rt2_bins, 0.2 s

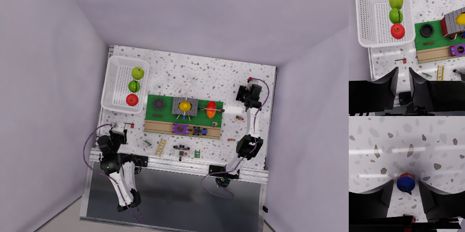R 513 -365 22, 47 -2 -88, -4 -100 0, 61. L 205 338 239, 76 -9 -65, -12 -99 -1, 27. Camera 274 52 1429, 4 1 -100, 13 -99 -1

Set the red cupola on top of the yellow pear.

0 128 128 128 128 128 128 167 128 128 128 128 128 128 174
